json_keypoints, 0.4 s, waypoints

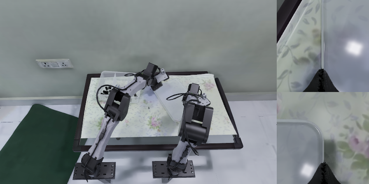R 311 -368 26, 16 -41 -90, -91 -41 2, 2. L 526 -176 29, 38 -54 -75, -90 -40 -16, 2. Camera -153 -37 938, 56 0 -83, -2 -100 -2
{"right": {"points": [291.2, -318.9, 134.1, 320.7, -363.4, 26.1, 300.7, -372.6, 26.6]}, "left": {"points": [480.4, -111.5, 118.8, 515.7, -180.8, 26.7, 535.6, -171.9, 30.3]}}

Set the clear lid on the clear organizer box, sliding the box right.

{"right": {"points": [290.9, -320.2, 146.9, 319.9, -363.7, 38.4, 301.7, -372.1, 38.7]}, "left": {"points": [480.9, -109.0, 129.7, 516.7, -179.3, 38.7, 534.8, -171.4, 41.9]}}
